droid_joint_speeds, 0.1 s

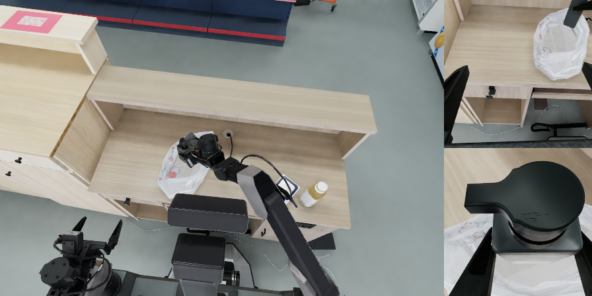R joints 45 144 -114 -10 5 -17, 471 136 192, 51 71 -48, 82 -58 0, 60. L joints -1 1 -1 0 0 -1, 137 336 294, 96 -2 -26, -1 -100 5, 106. Camera 9 -28 1030, 50 2 -87, 7 -100 2

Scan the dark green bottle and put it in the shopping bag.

[0.01, 0.50, -0.61, 0.11, 0.16, -0.07, 0.58, 0.00, 0.00, 0.00, 0.00, 0.00, 0.00, 0.00]
